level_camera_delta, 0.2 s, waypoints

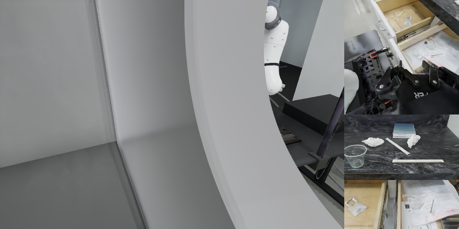R 206 694 1058, -7 79 -60, -99 0 11, 70. Camera 685, 0 49 87, 100 0 0

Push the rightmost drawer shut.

R501496546499498500501
